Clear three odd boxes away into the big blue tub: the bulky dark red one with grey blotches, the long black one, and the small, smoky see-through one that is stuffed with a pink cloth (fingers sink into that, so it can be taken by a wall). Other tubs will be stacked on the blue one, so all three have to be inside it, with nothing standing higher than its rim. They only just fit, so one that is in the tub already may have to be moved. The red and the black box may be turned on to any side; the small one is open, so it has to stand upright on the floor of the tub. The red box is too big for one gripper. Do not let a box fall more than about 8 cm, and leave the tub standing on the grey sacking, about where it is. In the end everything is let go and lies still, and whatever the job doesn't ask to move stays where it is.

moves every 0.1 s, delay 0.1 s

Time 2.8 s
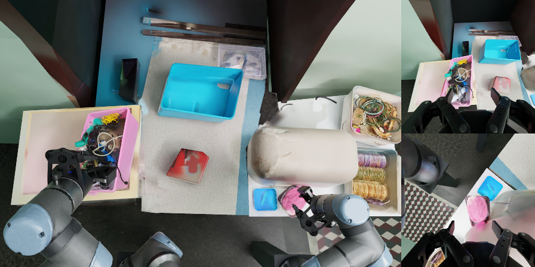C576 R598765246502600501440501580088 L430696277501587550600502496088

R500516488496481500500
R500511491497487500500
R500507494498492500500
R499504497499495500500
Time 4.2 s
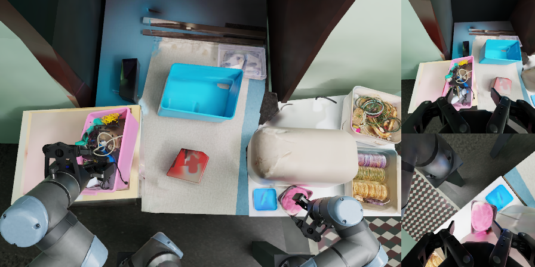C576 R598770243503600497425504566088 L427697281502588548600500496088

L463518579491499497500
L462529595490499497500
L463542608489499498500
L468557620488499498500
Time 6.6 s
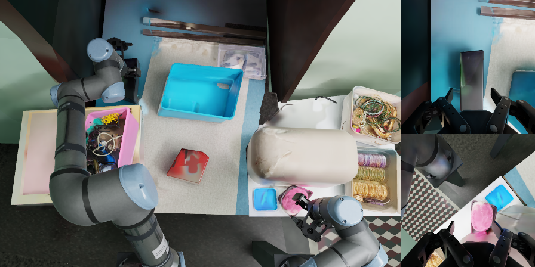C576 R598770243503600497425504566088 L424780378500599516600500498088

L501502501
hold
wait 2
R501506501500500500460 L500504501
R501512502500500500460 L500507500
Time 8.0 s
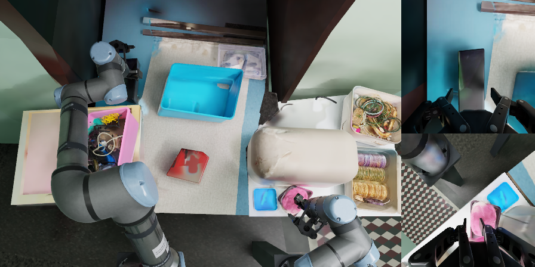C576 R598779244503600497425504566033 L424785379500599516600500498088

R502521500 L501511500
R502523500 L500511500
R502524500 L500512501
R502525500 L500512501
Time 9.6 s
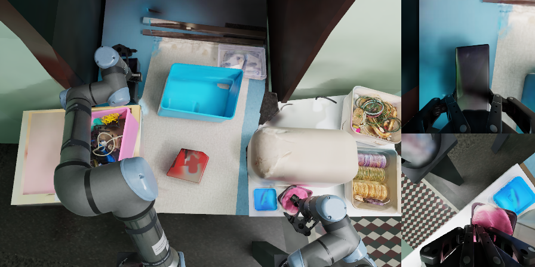C576 R599794245502600498425503566004 L425793380500599516600500498068

R501500498
hold
R500477495 L500477499
R500453492 L500454499
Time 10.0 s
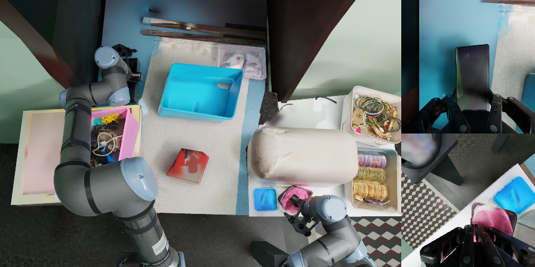C576 R599794244502600498425503566004 L425793380500599516600500498068

R499431492 L500431499
R499416492 L500413501
R499432494 L500429501
R500429495 L500425500
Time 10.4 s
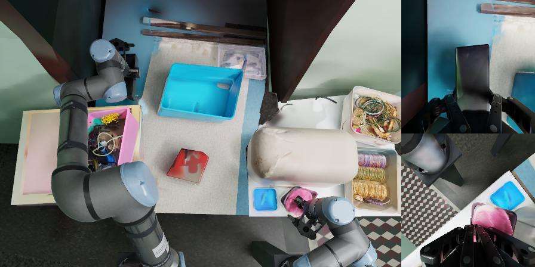C576 R599781243503600497425504566004 L425781379500599515600500498068

R500426495 L500422500
R500418496 L500414500
R500411496 L500407500
R500430497 L500426500
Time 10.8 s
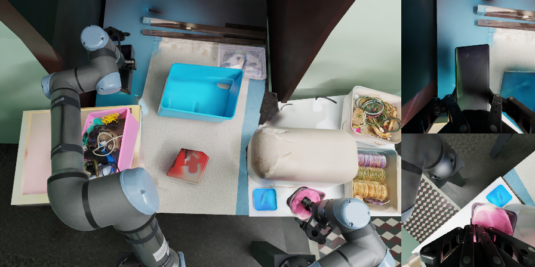C576 R599766242503600497425504566004 L425766380500599515600500498068

R500448498 L500446499
R499466499 L500466499
R499477499 L500480499
R499484500 L500487500
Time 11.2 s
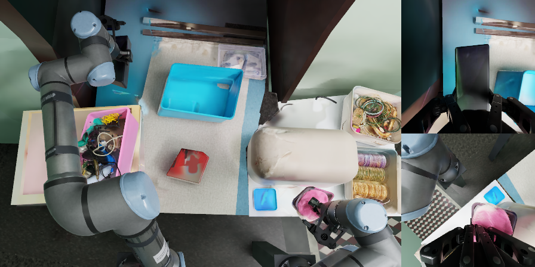C576 R599750241503600497425504566004 L425750380500599515600500498068

R499487500 L500490500
R499489500 L500492500
R499491500 L500493500
R499492500 L500493500
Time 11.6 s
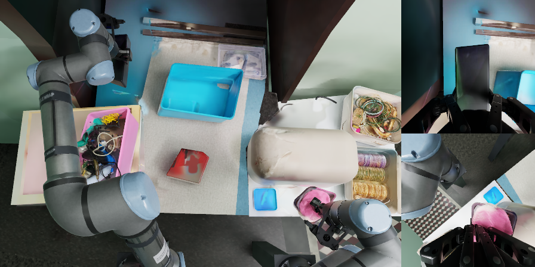C576 R599746241503600497425504566004 L425748380500599515600500498068

R499493501 L500493500
R499493501 L500494500
R499494501 L500495500
R499494501 L500496500
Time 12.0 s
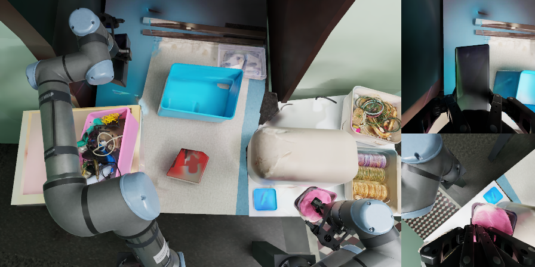C576 R599744240503600497425504566004 L425747380500599515600500498068

R499495501 L500496500
R499495500 L500497500
R499495500 L500497500
R499495500 L500498499
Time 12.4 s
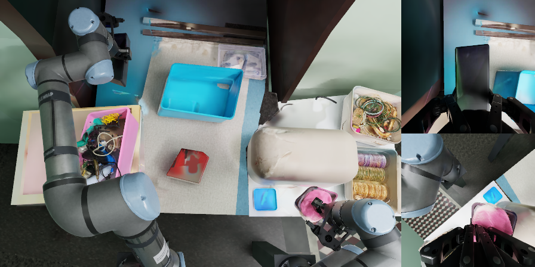C576 R599743240503600498425504566004 L425746380500599516600500498068

R499495501
R499495501 L500499500
R499495501 L500499500
R499495501
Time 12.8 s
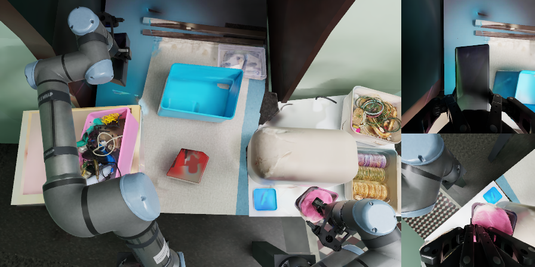C576 R599742240503600498425504566004 L425745380500599516600500498068

R499496501
R499497501
R499498501
hold
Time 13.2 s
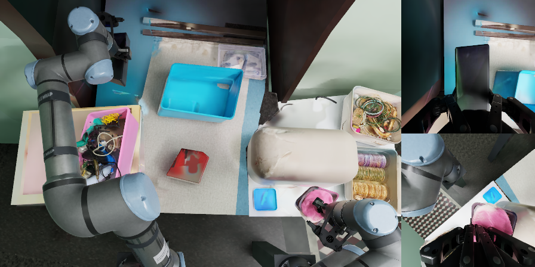C576 R599741240503600498425504566004 L425745380500599516600500498068

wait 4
R498498502
R494492508500498500497
R488483519500496500497
R479473533500492500497
R469464548500489500497
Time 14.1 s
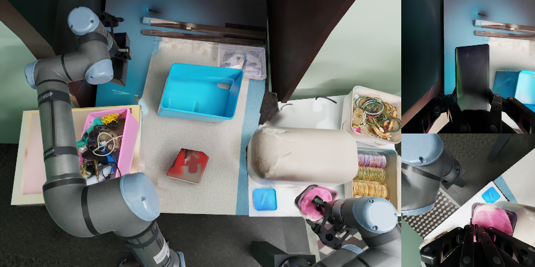C576 R598739243502600498424503565004 L425745380500599516600500498068

R458457564500485500497
R447453580500483500497
R437452595500480500497
R426456608500478500497
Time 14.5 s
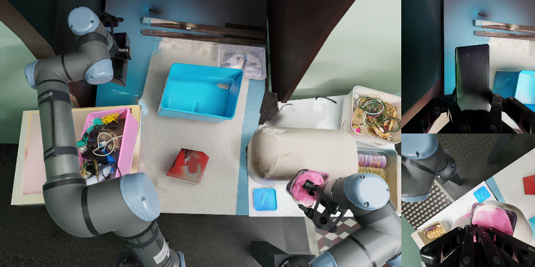C576 R588729256503600498418503556004 L425745380500599516600500498068

R440468586500482500497
R432475594500481500497
R424483602500479500497
R438489582500483500497
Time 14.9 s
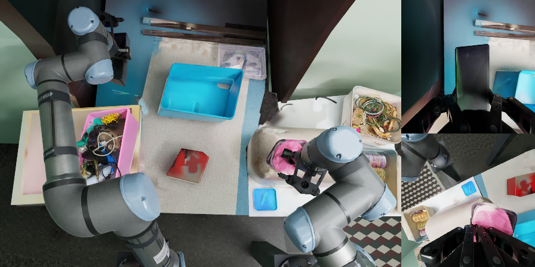C576 R572720280503600498409504542004 L425745380500599516600500498068

R427496593500481500497
R418507601500479500497
R433508582501483500497
R423518591501481500497
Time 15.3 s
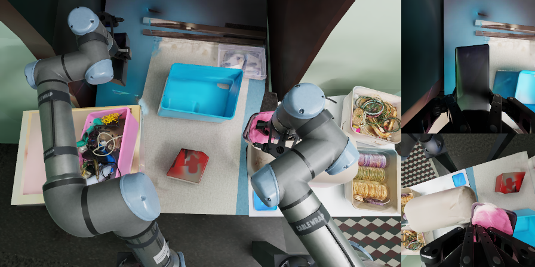C576 R555718302503600498404503527004 L425745380500599516600500498068

R417530596501479499497
R433527576500483499497
R425538581500482499497
R422548582500481500497
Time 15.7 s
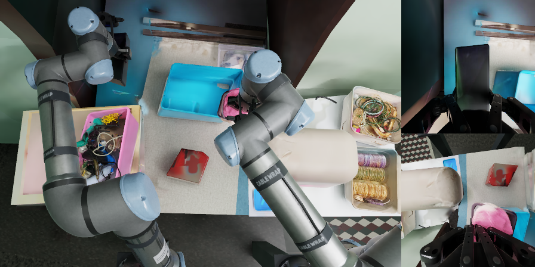C576 R537723323504600499401504512004 L425745380500599516600500498068

R416559584500479500497
R434549566500483500497
R435555562500483500497
R439558556500484500497
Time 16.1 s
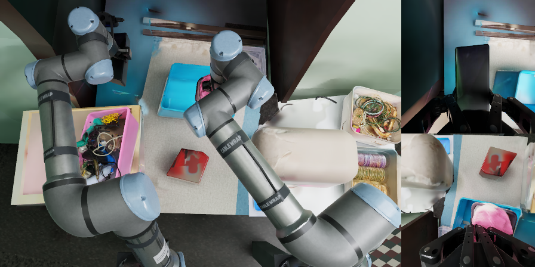C576 R518735342504600499400504496004 L425745380500599516600500498068

R441561552500485500497
R446560546500486500497
R456553538500488500497
R468541527500491500497
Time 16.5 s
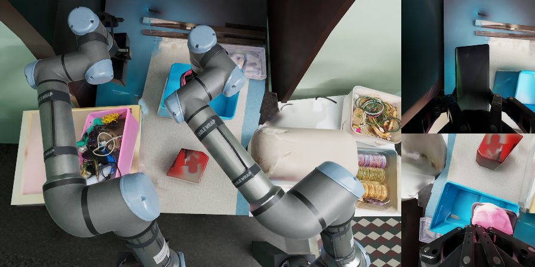C576 R504749355504600500401503483004 L425745380500599516600500498068

R480527517500494499497
R488516510500497499497
R494508505
R498504502
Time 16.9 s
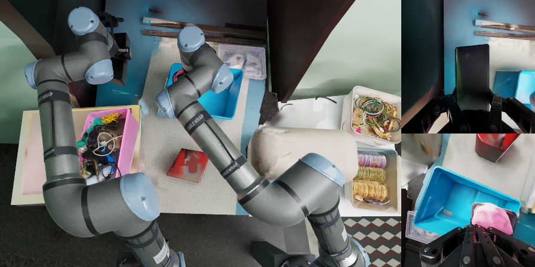C576 R498756360504600500403504478004 L425745380500599516600500498068

R500502501
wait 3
R499506500
R498512499
R496517498
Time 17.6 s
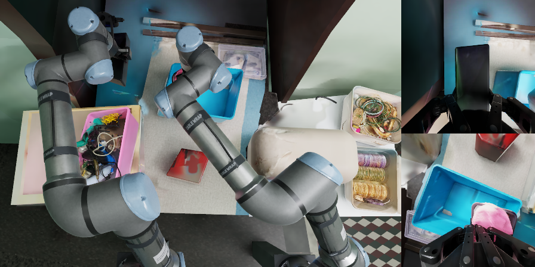C576 R497757360504600500403504477004 L425745380500599516600500498068

R495522497
R494523496
R494524496
R494525496
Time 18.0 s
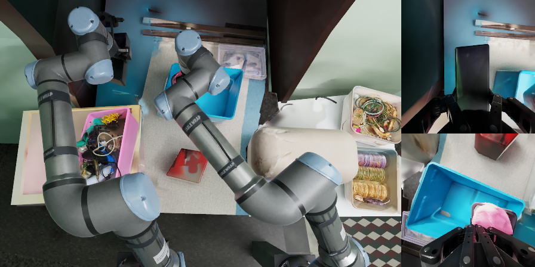C576 R496762360504600500403504477004 L425745380500599516600500498068

R495521497
R495522497
R495522496
R494523496
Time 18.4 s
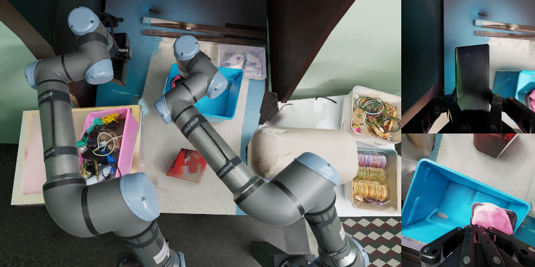C576 R495766359504600500403504477004 L425745380500599516600500498068

R494524495
R493524495
R493524495
R493524495
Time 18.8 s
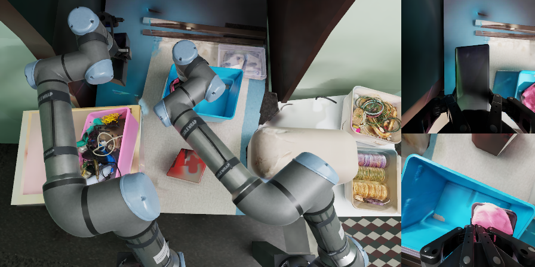C576 R493772358504600500403504477004 L425745380500599516600500498068

R493524496
R493523497
R493522498
R493520498
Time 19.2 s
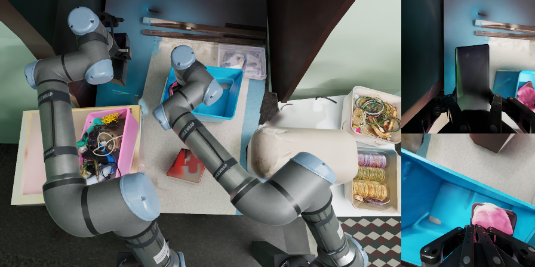C576 R492778357504600500403504477004 L425745380500599516600500498068

R493519498
R493517498
R494516498
R495514499
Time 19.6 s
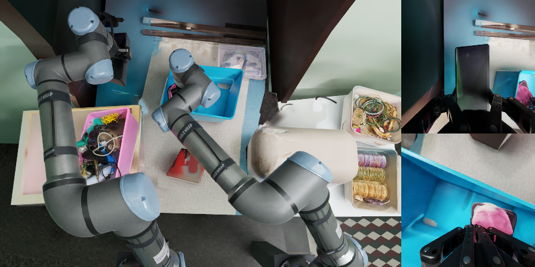C576 R490782357504600500403504477004 L425745380500599516600500498068

R495513499
R496512499
R496511499
R496510499
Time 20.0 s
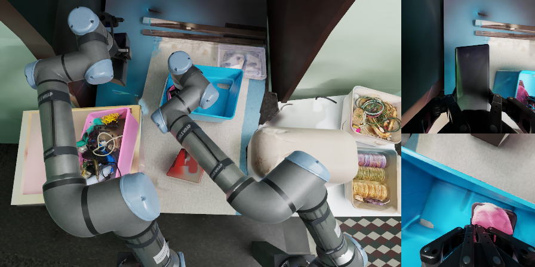C576 R489785357504600500403504477004 L425745380500599516600500498068

R497509499
R497508499
R497507499
R498506499
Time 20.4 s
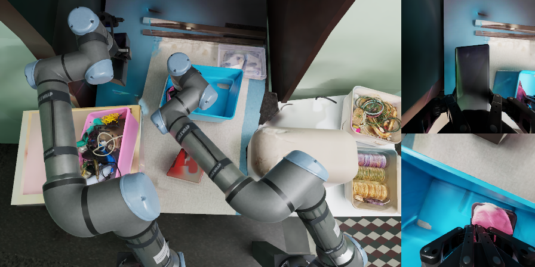C576 R488787357504600500403504477004 L425745380500599516600500498068

R498506499
R498505499
R498505499
R498504499
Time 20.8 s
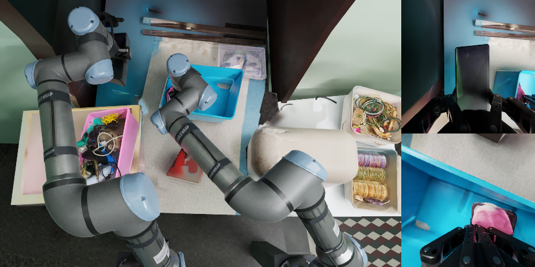C576 R488788356504600500403504477004 L425745380500599516600500498068

R498505499
R499505499
R499505499
R499505499
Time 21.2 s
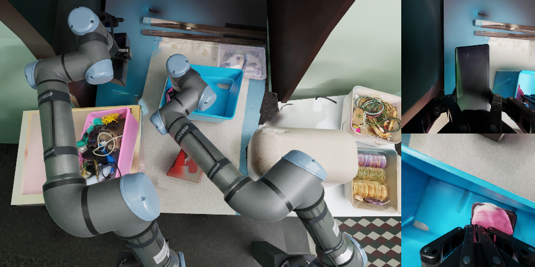C576 R487789356504600500403504477004 L425745380500599516600500498068

R498505499
R498505498
R498504498
R498504499
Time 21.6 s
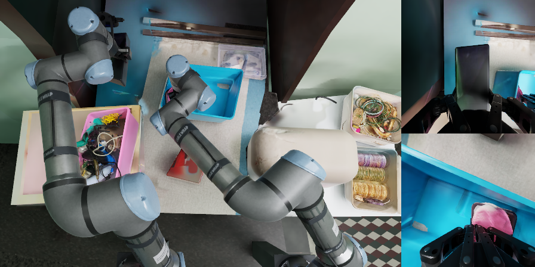C576 R487790356504600500403504477004 L425745380500599516600500498068

R499503499
R499502499
hold
hold
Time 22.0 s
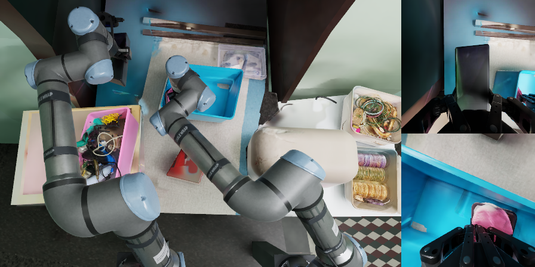C576 R487791356504600500403504477004 L425745380500599516600500498068

R500501499500499501514
R500500499500499501512
R500500499500499500512
R500499499500500500512
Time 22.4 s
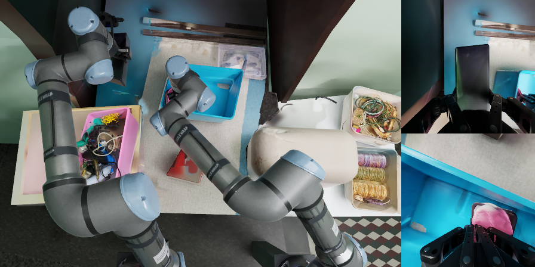C576 R486791356504600500403504477004 L425745380500599516600500498068

R500498500
R500497500
R501482501
R502466502
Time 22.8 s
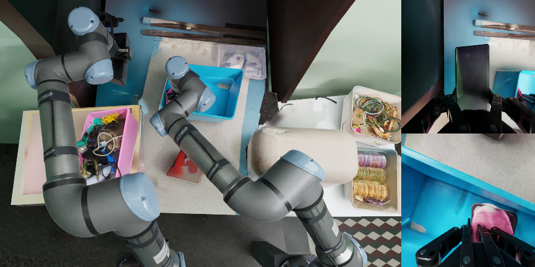C576 R486791356504600500403504477016 L425745380500599516600500498068

R505452505
R508442508
R513438510
R516436512
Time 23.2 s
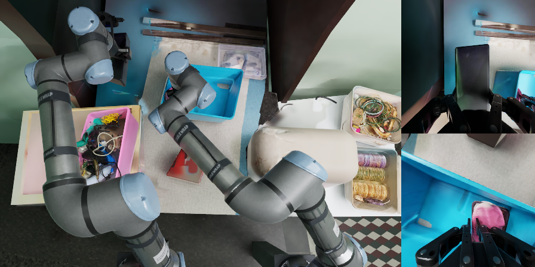C576 R487782356504600500403504477016 L425745380500599516600500498068

R521440509
R525445505501502501500
R539446497502504501500
R553444489503507502500
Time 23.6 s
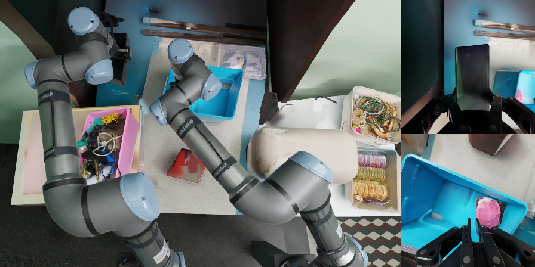C576 R491769358504600500403504478016 L425745380500599516600500498068

R565443483503508502500
R554455485503507502500
R557454483503508502500
R555457483503508502500
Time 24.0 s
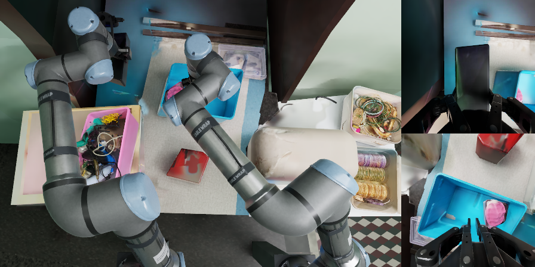C576 R504756355503600502402503483016 L425745380500599516600500498068

R556457483503508502500
R544466487502506501500
R531477491502504501500
R518486495
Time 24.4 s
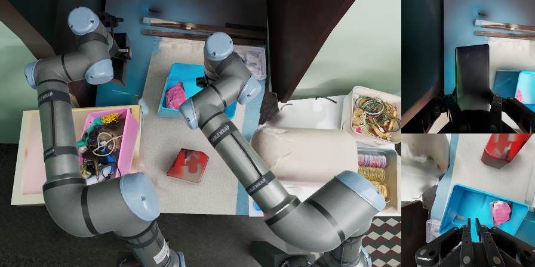C576 R516747351502600504401502489016 L425745380500599516600500498068

R510492497
R505495499
R503496500
R503497500
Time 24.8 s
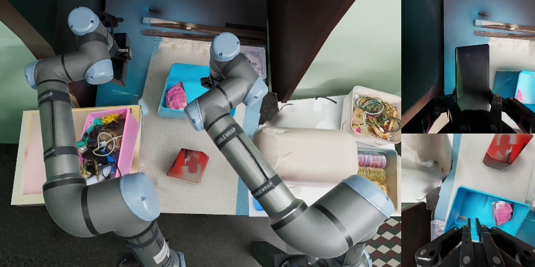C576 R519745350501600504400502490016 L425745380500599516600500498068

R502497500
R502498500
R502498500
R502498500
R502498501
R502498501
R502498501
R502498501
R501498500
R501498500
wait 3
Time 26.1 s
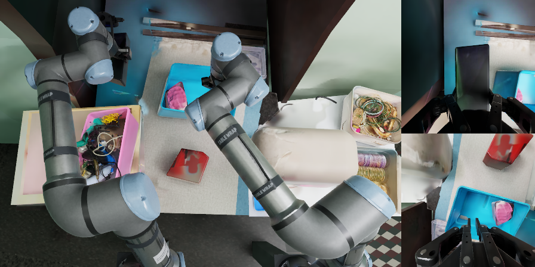C576 R519744350501600505400502491016 L425745380500599516600500498068

hold
R499500499
R497501497500502500500
R493502494501504500500
R488503489502507500500
R483504484503510500500
R479505478505513501500
R475506473506516501500
